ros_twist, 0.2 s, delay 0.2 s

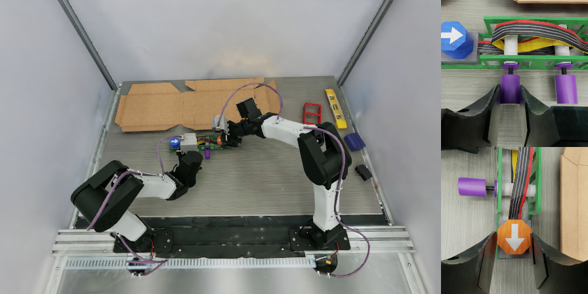R 381 23 56, 9 78 -62, 98 4 19, 38. L 323 152 37, 91 4 -42, 4 -100 -1, 22. Camera -112 24 853, 50 1 -87, -1 -100 -2

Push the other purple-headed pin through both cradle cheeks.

right_twist: {linear: {x: -0.002, y: -0.001, z: -0.003}, angular: {x: -0.01, y: 0.03, z: 0.02}}
right_gripper: {position: 0.051}
left_twist: {linear: {x: 0.000, y: 0.000, z: 0.000}, angular: {x: 0.00, y: 0.00, z: 0.00}}
left_gripper: {position: 0.000}
